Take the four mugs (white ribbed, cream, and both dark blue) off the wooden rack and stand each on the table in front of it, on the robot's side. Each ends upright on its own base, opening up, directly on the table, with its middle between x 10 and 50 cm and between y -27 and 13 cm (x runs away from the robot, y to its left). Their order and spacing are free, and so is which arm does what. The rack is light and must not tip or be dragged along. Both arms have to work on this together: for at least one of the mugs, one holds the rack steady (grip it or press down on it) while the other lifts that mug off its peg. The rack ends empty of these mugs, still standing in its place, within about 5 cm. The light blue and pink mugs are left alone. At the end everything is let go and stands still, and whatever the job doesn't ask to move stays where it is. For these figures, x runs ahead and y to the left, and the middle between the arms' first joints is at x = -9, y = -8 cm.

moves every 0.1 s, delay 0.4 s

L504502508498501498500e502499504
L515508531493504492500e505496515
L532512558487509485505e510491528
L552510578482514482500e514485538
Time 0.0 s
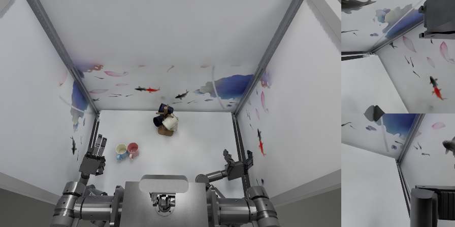C557 R606799367500537593405470511124e587796275 L391793372501561579499421561129e418793293

L570504586479517483500e517479544
L584496583478518486500e519473544
L588488572480518491500e518471540
L581484557483516497500e514472534
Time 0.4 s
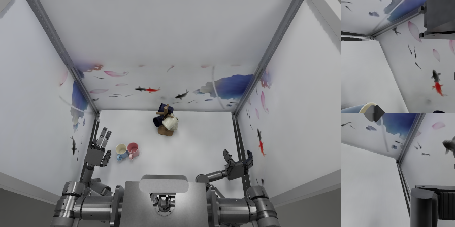C557 R606799367500537593405470511124e587796275 L400796388519570569493430571127e421791300

L565484539487513501500e511477526
L539490521493508502500e506485515
L514498508498502501500e502495505
L502503501
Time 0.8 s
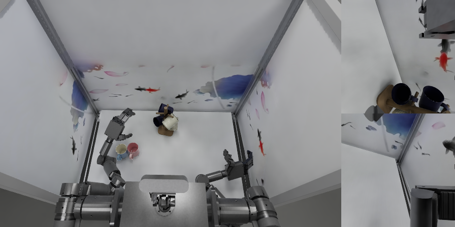C557 R606799367500537593405470511124e587796275 L435793420547580537504456590128e429781316

L500503500
L499503500
L499503499
L500503499
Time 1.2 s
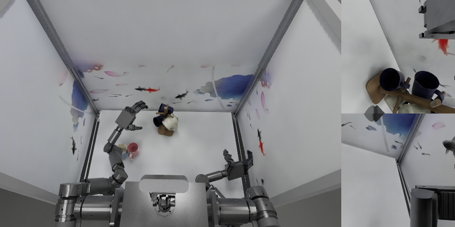C557 R606799367500537593405470511124e587796275 L450788429550583526513463592128e431774322

L500502500
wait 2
L504500502499501501500e500499501
L516496509497502501500e502495504
L532492516494503502500e504491507
L545487521493505503500e506486510
L553484522493505506500e507483512
L556482520493504509500e508481511
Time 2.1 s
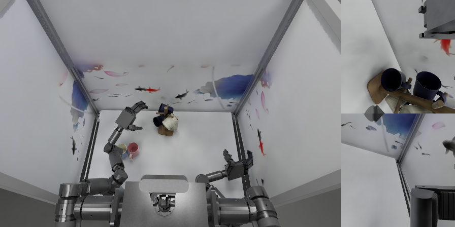C557 R606799367500537593405470511124e587796275 L451789429549584524513465593128e432774323

L555483517493503510500e508481511
L549484514495501512500e507481510
L540485511497500513500e506482508
L532486507498499511500e505485507
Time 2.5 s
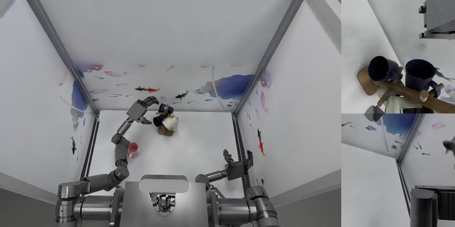C557 R606799367500537593405470511124e587796275 L471784438545589512521477595128e434768327

L522489506500498509500e504489504
L512493504501499506500e503493503
L504497501e501497501
hold
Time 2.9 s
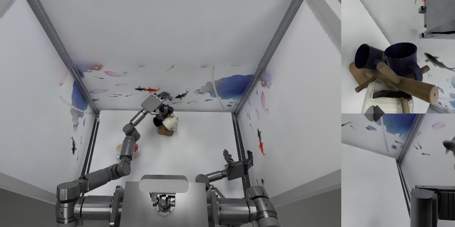C557 R606799367500537593405470511124e587796275 L492777443528596504526488596128e437760331

hold
hold
hold
R496501506499499501500e499500503
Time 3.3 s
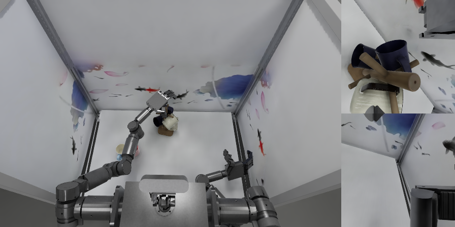C557 R606799367500537593405470511124e587796276 L495775443523597505526489596128e438758332

R486505521495495503500e497500513
R471507540490489505500e494499524
R455505555488483506500e491497534
R440499564487477506500e489493542
R428491567487473505500e488489546
R419480563489471504500e486485548
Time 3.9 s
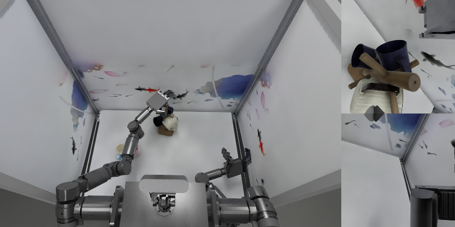C557 R602800373494542591405468508124e586796280 L495775443523597505526489596128e438758332

R415470554492470502500e486482546
R418464543495471500500e488481541
R428463530498474498500e490481534
R444468519499480498500e492484526
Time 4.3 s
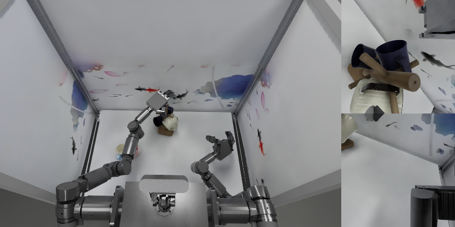C557 R572798403457559569411460479124e581792298 L495775443523597505526489596128e438758332

R467480510500488499500e495490515
R488492504501496500500e498496506
R498499500
hold
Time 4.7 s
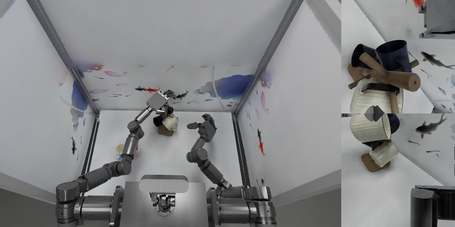C557 R544785416438563547422460452124e577786312 L495775443523597505526489596128e438758332

hold
hold
R497501504499498498500e500498504
R487504512497493495500e500493511
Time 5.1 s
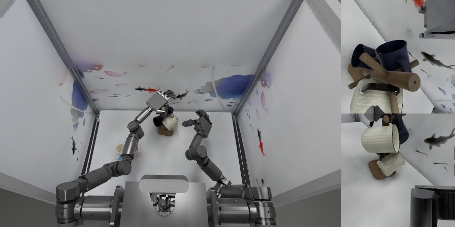C557 R538781418435562543426460446124e576783315 L495775443523597505526489596128e438758332

R476508522495487492500e500486520
R469510528493483491500e501480527
R466510530491481492500e500474531
R467507528491480494500e500471531
R469501523492481497500e501471528
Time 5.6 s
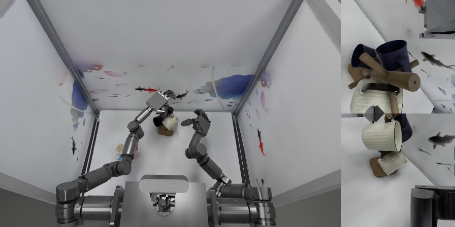C557 R535784421436568536428462442124e576781319 L495775443523597505526489596128e438758332

R473497518494484499500e500472523
R478494513496488501500e499477517
R486494507497493502500e500485510
R495496502e500494504
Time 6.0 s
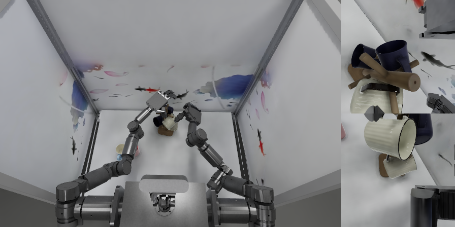C557 R520788434438578506444461427124e576770331 L495775443523597505526489596128e438758332

R499499501
hold
hold
hold
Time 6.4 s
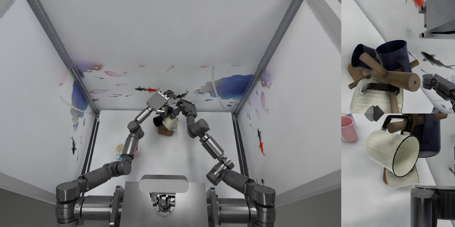C557 R514787438437577495453457423124e576763337 L495775443523597505526489596128e438758332

hold
R496504502 L499506500500500500460
R492508503 L499512500500500500460
R492507503 L500511500499500500481
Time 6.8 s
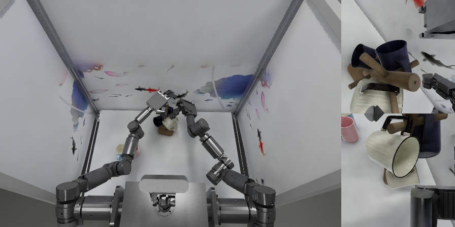C557 R514787438437577495453456423124e576762337 L495775443523597505526489596128e438758332

R493506503 L500509500499500500467
R493506503 L499510500500500500518
R493506503 L500510500
R495504502 L500506500
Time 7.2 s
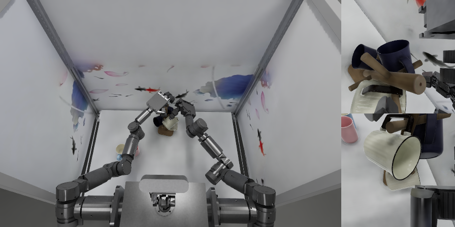C557 R511789439436577495453456423124e574761337 L495778443522597505526489596036e438758332

R498501501 L500502500500500499460
L500500500500500500460
L500500500500500500492
L500500500500500500494
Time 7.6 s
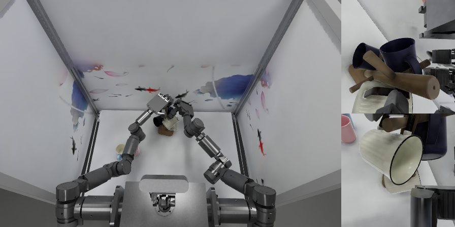C557 R509791440436577495453456423124e572759337 L495782443522597505526489596051e437758332

hold
hold
hold
R502501502500498500500 L498500497
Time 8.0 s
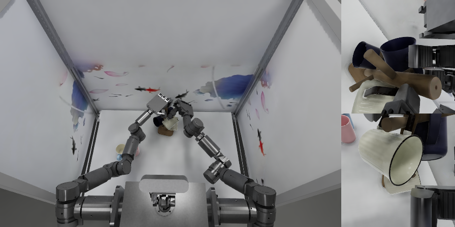C557 R509791440437577495453456423124e572759338 L495782443523597505526489596000e437758332

R504502504500496500500 L497499494
R505502505501495500500e514496508 L496500494
R503502504500497500500e511496507 L498500496
R503501503500498499500 L498500496
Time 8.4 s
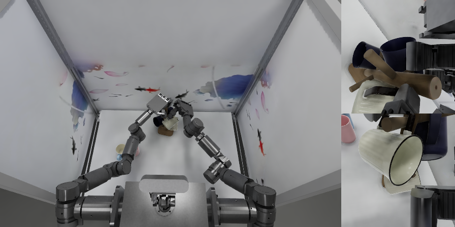C557 R509791440436577494454456423124e572759338 L495782443523597505526489596000e437759332

R502500503500497499500 L498500495
R502501503500497500500 L498500495
R502501503500497500500 L498500496
R502501502 L498499497
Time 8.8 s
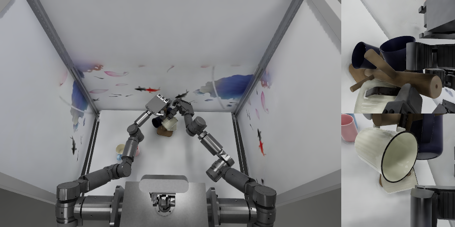C557 R509791441436577491459456420124e576757340 L493782441522597505525489596000e437762329

R500501502500497500500 L498500497
R499501501500497500500 L498500497
R500501501500497499500 L499500497
R500501500 L499500497
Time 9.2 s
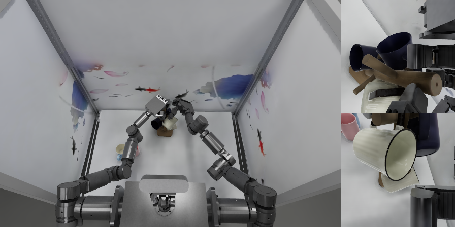C557 R509791442437576488462456418124e578756341 L492782440523597505525489596000e437764327

R500500500500498500500 L499500497
R499500500500498500500 L499500498
L499500498
R500501501500498499500 L499500498
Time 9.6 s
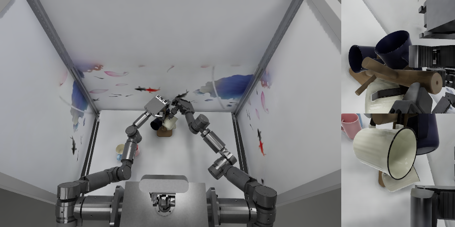C557 R509791443437577486466456417124e579755342 L491781438523597505525489596000e437765326

L499500498
R500500500500498500500 L499500498
R499500500 L499500498
R499501501500498500500 L500500497
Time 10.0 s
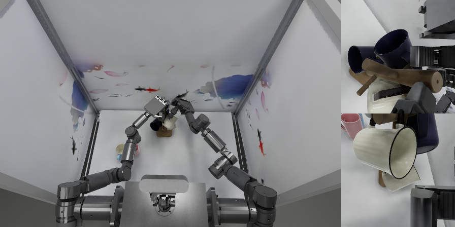C557 R508791443438576484468456416124e579755343 L491781438523597505525489596000e437766326

R499501501500497499500 L500500497
L499500498
R500500500500499500500 L499500498
hold
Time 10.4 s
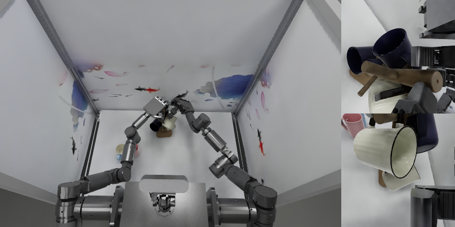C557 R508792443438576482470456415124e580754343 L490781437523597505525489596000e437766325

hold
hold
hold
R500501501500499500500
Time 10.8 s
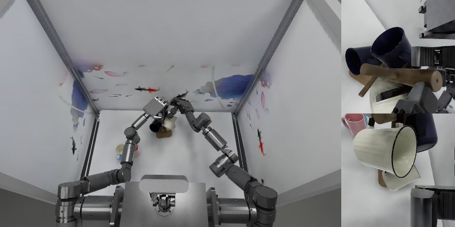C557 R507791443438576481472456415124e580753344 L490781436523597505525489596000e437767324

R500501502500498500500
R500501502
R500501502500498499500
R500502502500497499500
R500502502
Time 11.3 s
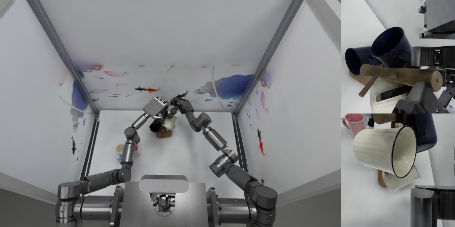C557 R507792443438576480474456414124e580752344 L490781436523597505525489596000e437767324

R500502502500498500500
R500501502
R500501502
hold
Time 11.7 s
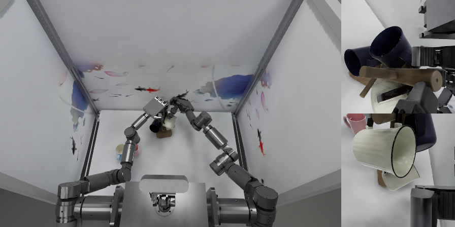C557 R507791444439576479475456413124e580749345 L490781436523597505525489596000e437767324

hold
hold
hold
R505497498501502499500
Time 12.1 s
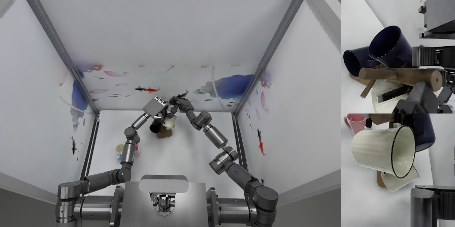C557 R507792445439576478477456413124e580748346 L490781436523597505525489596000e437767324

R509492496501504499500
R511492495499505500500
R507495497499504500500
R502499499 L500500500500500500540
L500500500500500500540
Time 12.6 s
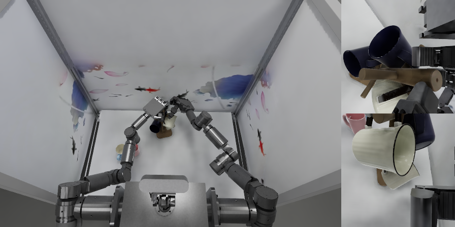C557 R508791444440577480474457413124e581750345 L490781436523597505525489596000e437767324

L500500500500500500532
L500500500500500500515
L500500500500500500507
hold
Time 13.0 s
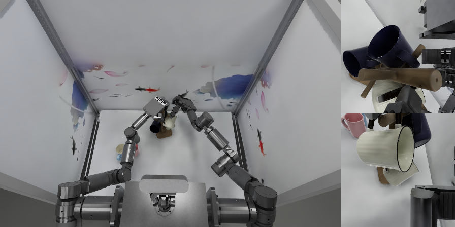C557 R511789444439577482470457415124e583753344 L490781436523597505525489596029e437767324

hold
hold
R508493497500505500500 L500493499500500500526
R515486493501510500500 L500486499500500500526
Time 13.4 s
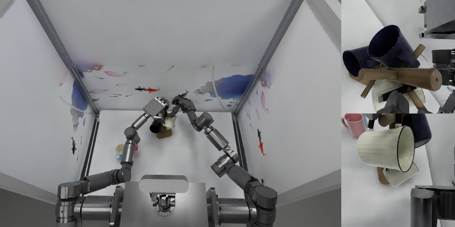C557 R510789444439577482470456415124e583754344 L490781436523597505525489596051e437767324

R519486491500511500500 L499479499500500501539
R521486491500511500500 L498475499500500501529
R516489494500508500500 L498485500501499501513
R510493496500504500500 L499497500
R508495497500503500500
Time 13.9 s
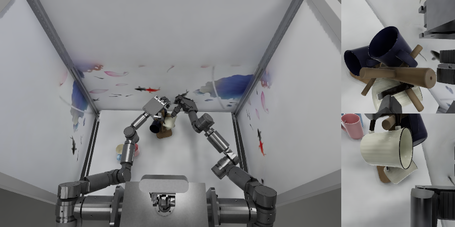C557 R515785442438577488463457418124e584757343 L490778436523597504525490596083e437767324

R507495497500503501500e498506496
R506496498500503501500
R506497498
R504497498500501500500
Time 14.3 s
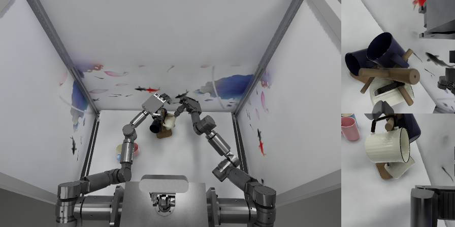C557 R521781439437577494455457422124e585761341 L489772435523597505525489596103e437767324

R503497498
R504497499500502500500
R504497499
R504498499
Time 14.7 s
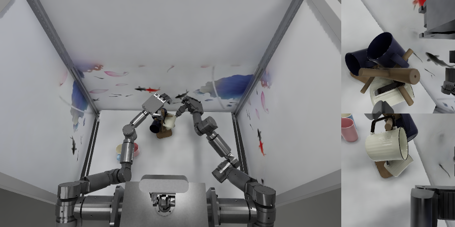C557 R523779439436577497452457423124e585763339 L489772435523597505525489596103e437767324

R503498499
R503498499500501500500
R502498499
R502498499
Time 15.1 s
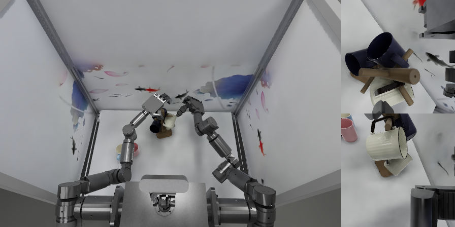C557 R525778438436577498451457424124e586763339 L489772435523597505525489596103e437767324

R502498499
R502499499500501500500
R502499499
R502499499
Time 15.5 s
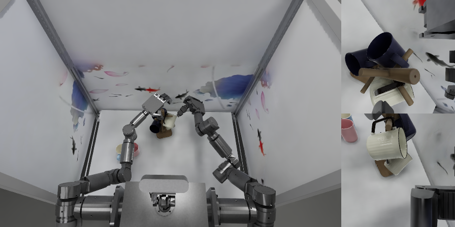C557 R526777438436577498450457425124e586763339 L489772435523597505525489596103e437767324

R502499499
R502499499
R502499500500501500500
R501499500
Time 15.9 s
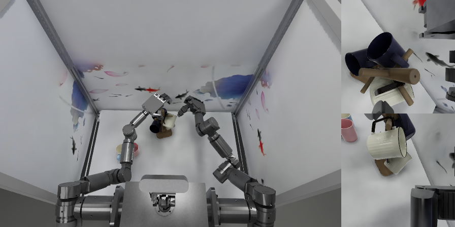C557 R527777437436577499450457425124e586764339 L489772435523597505525489596103e437767324

R501498499
R502498499
R502499499500501500500
hold
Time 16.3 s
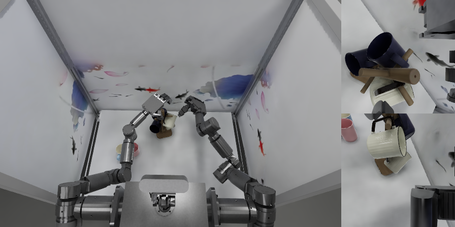C557 R528777437437577499449457425124e587764339 L489772435523597505525489596103e437767324

hold
hold
hold
L494501501497498494500e500502499
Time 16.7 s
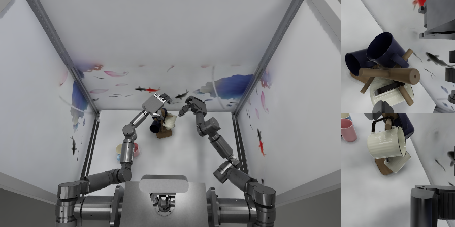C557 R529776437437578500448457426124e587764339 L489772435523597505525489596103e438767324

L478503503489491479500e500507493
L458505505481483463500e500513487
L440510507480479457500e500516484
L437511505483480460500e500514484
L455509502489486473500e500510489
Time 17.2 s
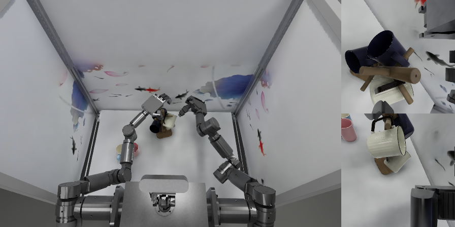C557 R529776437437577500448457426124e587764339 L486773436536593499519494598103e438768322

L481505500496494490500e500504495
L497501499
hold
hold
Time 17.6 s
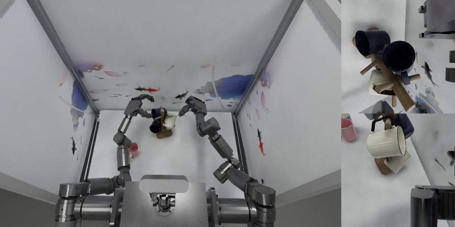C557 R529776437437577500448457426124e587764339 L464776438577563495495514599103e437773318

hold
hold
L499500502499499499500e500499501
L498500506497496494500e503497501
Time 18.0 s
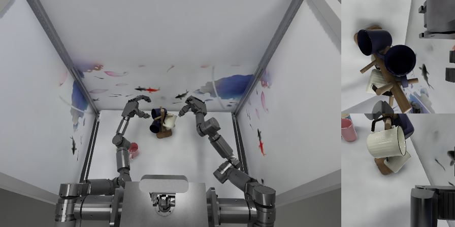C557 R529776437437577500448457426124e587764339 L462777438581559496493517598103e438773317

L497502511493492489500e507494502
L496506515489489484500e510491502
L497510516486486481500e512488503
L499516514484485479500e514486502
L503522510482485478500e515485502
L507526505480486478500e515484501
